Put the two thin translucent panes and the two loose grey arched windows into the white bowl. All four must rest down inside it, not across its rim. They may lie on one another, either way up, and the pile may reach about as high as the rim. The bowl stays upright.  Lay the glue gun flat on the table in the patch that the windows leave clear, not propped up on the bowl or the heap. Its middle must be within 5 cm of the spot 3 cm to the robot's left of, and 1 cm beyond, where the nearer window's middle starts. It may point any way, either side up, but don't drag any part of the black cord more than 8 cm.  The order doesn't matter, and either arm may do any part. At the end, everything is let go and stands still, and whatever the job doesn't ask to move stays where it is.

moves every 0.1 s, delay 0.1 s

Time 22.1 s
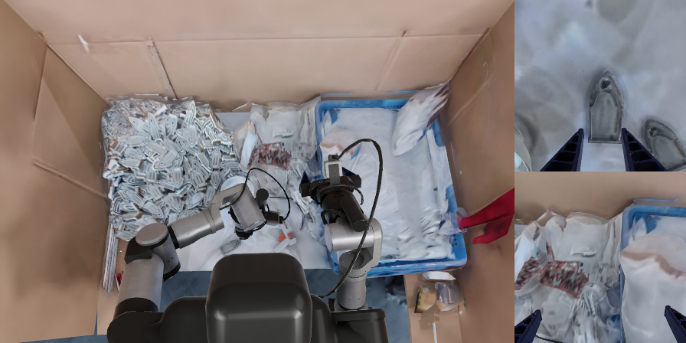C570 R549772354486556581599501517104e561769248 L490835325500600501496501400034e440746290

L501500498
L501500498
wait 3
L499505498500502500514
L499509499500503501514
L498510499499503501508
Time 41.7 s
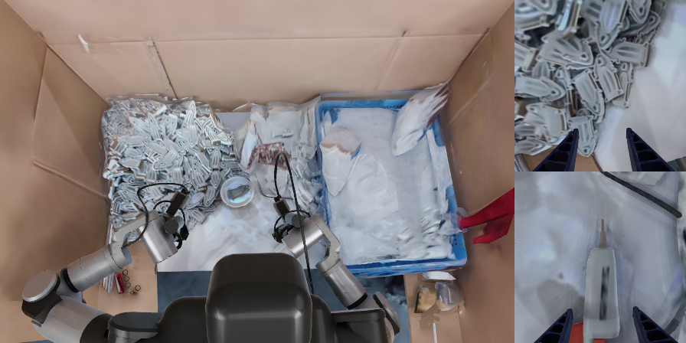C570 R525837324483593533589500546052e572766251 L436806321498594535589518458042e386734262

R498505502e504498506
R499506501
R498506501
R498504501
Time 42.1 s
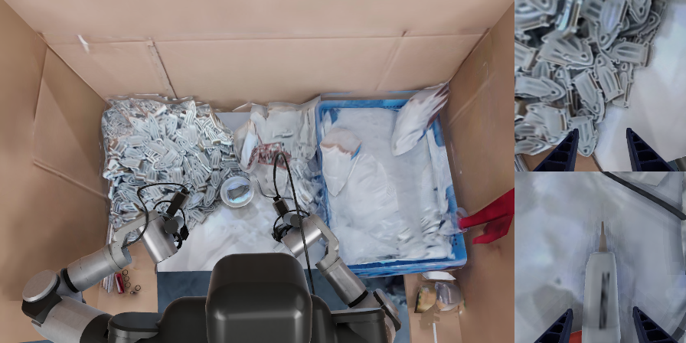C570 R525839325483593533589500546052e573766252 L436806321498594535589518458042e386734262

R498502500
hold
hold
hold
R499500500500500500460
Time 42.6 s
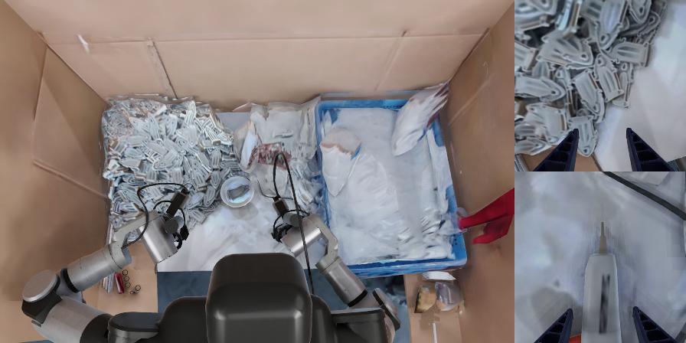C570 R524840325483593533589500546052e572766253 L436806321498594535589518458042e386734262

R500500500500500500460
R500500500500500500462
R500500500500500500471
R500500500500500500471
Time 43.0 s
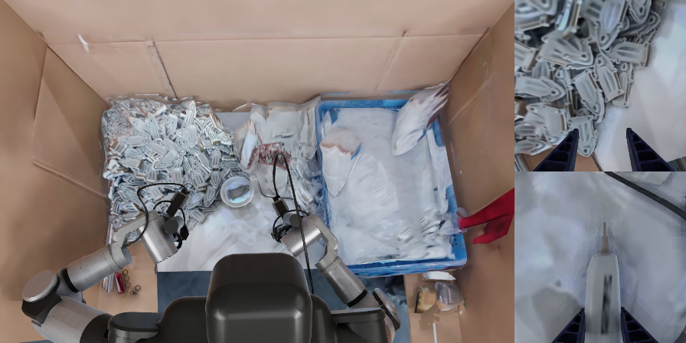C570 R524840325483593533589500546030e572766253 L436806321498594535589518458042e386734262

R500500500500500500471
R491491498
R482481496
R470481495
R466488493
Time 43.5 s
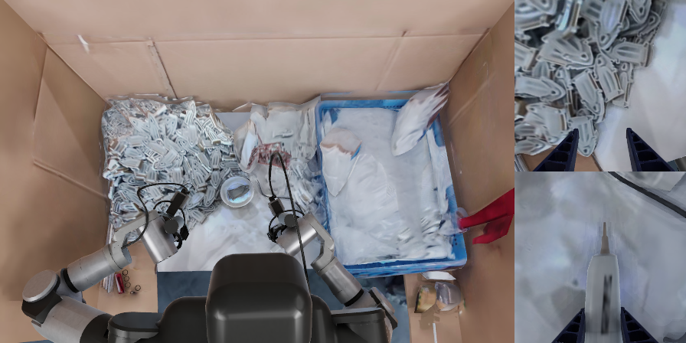C570 R518835324483593533589500546030e569767254 L436806321498594535589518458042e386734262

R467492492
R467495493e487499512
R466498492e488498515
R467500492
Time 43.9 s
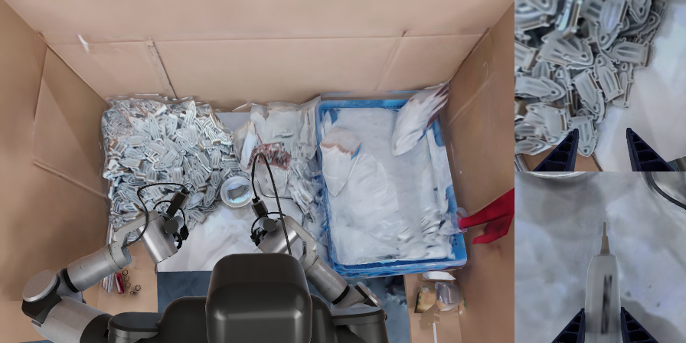C570 R504833321483593533589500546030e561767257 L436806321498594535589518458042e386734262

R466500492
R466500492
R467499492e484496516
R471502493e488494519
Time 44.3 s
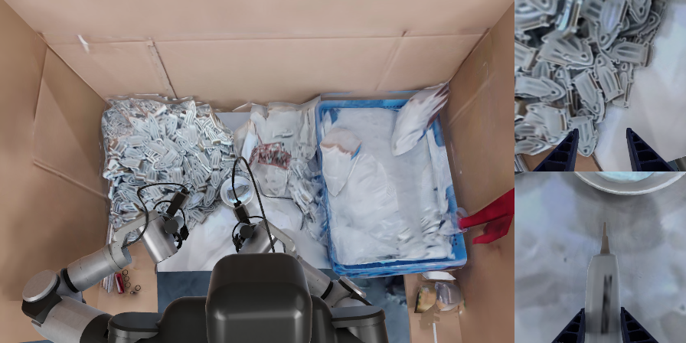C570 R490833317483593532589501546030e553767260 L436806321498594535589518458042e386734262

R476505495
R479505494
R486503497e494495513
R489505499e499493517
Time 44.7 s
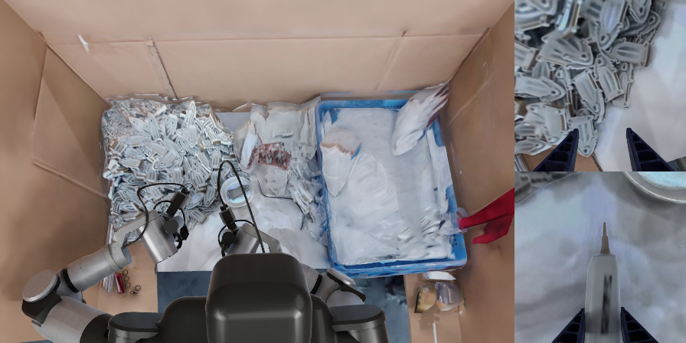C570 R482835315482593532589501546030e549765265 L436806321498594535589518458042e386734262

R492506500
R493506498
R493505499
R495503500e500494514
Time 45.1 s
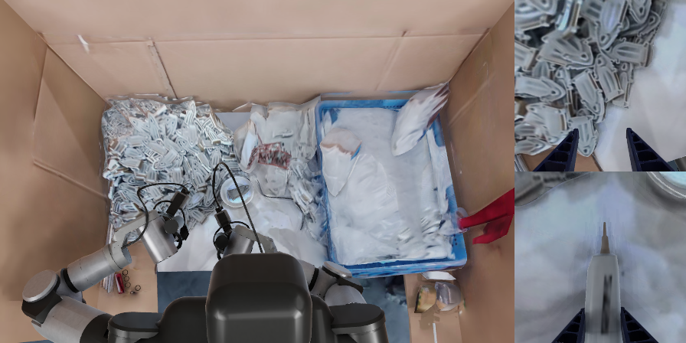C570 R479838315483593532589500546030e548764269 L436806321498594535589518458042e386734262

R496503499e502492517
R498504502
R497505500
R496504499
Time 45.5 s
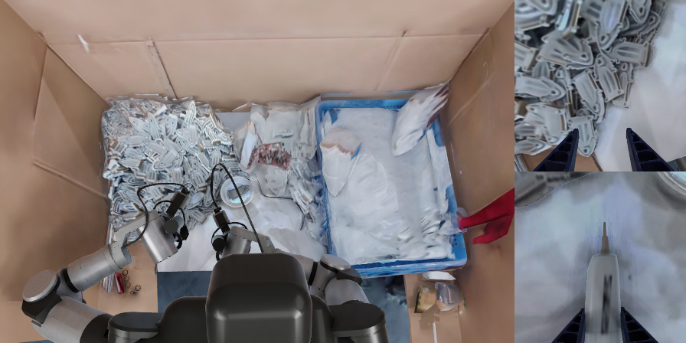C570 R478839315483593533589500546030e548762272 L436806321498594535589518458042e386734262

R497502500e500496508
Re502496508
hold
hold
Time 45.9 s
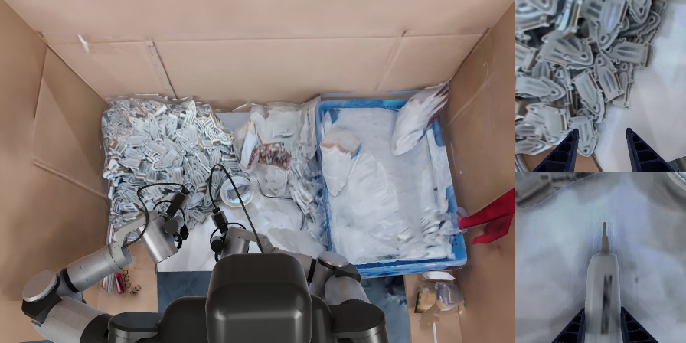C570 R477840315483593533589500547030e547761274 L436806321498594535589518458042e386734262

R501500500500500500519
R501500500500500500519
R504489496500500500516
R505477492e512495510
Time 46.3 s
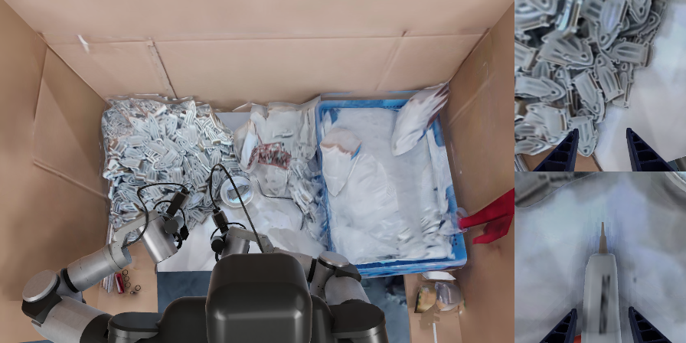C570 R478838315483593533589500547047e549761275 L436806321498594535589518458042e386734262

R513468489e522494512
R522463490
R527471492
R528479494
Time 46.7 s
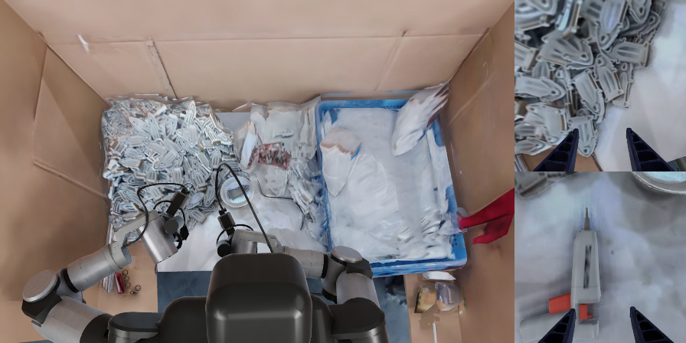C570 R486826310483593533588500547047e558759277 L436806321498594535589518458042e386734262

R527485496
R526485497
R528485497
R527487498
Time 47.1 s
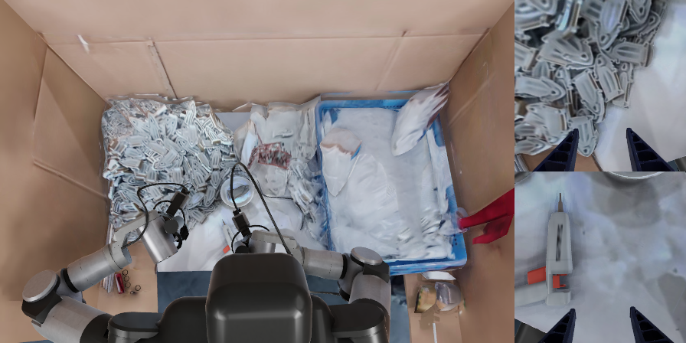C570 R498820309483593533589500547047e569757276 L436806321498594535589518458042e386734262

R514492498e516492504
R511493498e513492505
R512493499
R514494499
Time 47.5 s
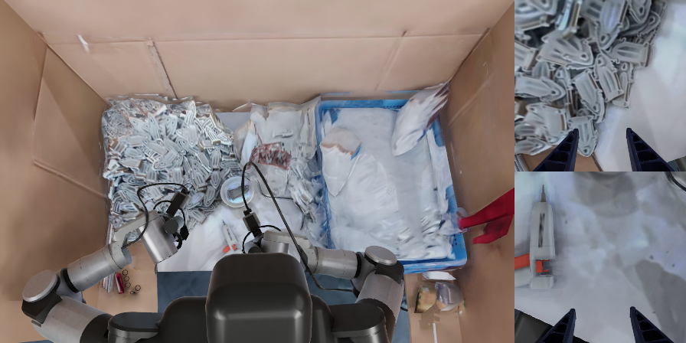C570 R504817308483593533588500547047e576755277 L436806321498594535589518458042e386734262

R511495498
R509495498
R507496499
R506497499
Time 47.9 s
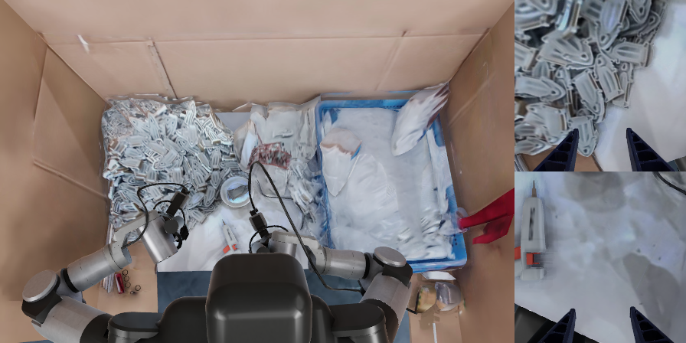C570 R507815308483593533588500547047e580753276 L436806321498594535589518458042e386734262

R506497499e507493505
R506497499e507492506
R505497500
R503498499
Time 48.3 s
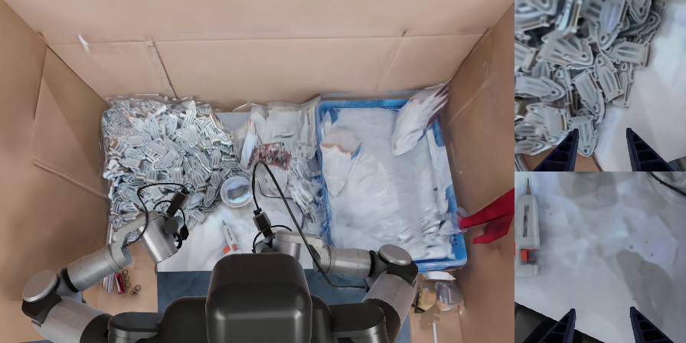C570 R510814308483593533589500547047e583751277 L436806321498594535589518458042e386734262

hold
hold
hold
hold
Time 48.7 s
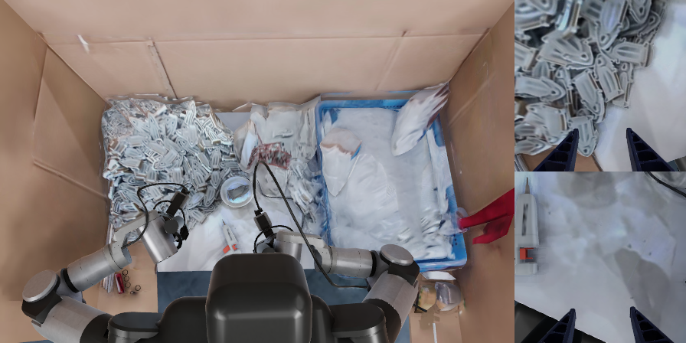C570 R510814307483593533588500547047e583751277 L436806321498594535589518458042e386734262

hold
hold
hold
hold
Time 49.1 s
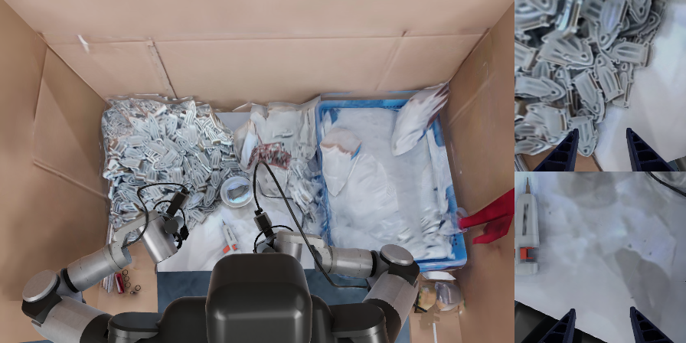C570 R510814307483593533588500547047e584751277 L436806321498594535589518458042e386734262

hold
hold
hold
hold
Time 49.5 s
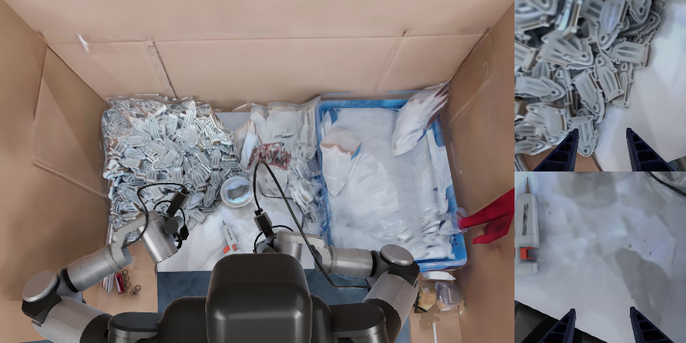C570 R510814307483593533588500547047e584751277 L436806321498594535589518458042e386734262

hold
hold
hold
hold
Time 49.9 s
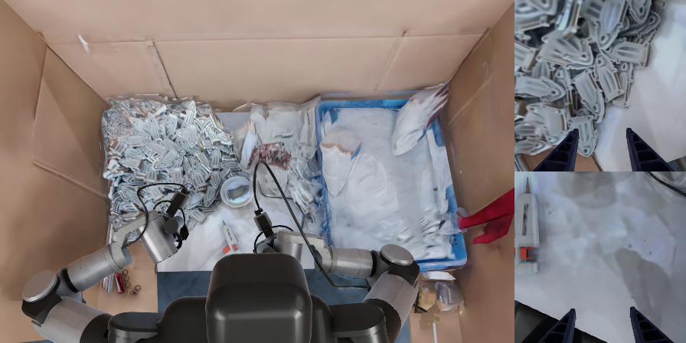C570 R510814307483593533588500547047e584751277 L436806321498594535589518458042e386734262

done
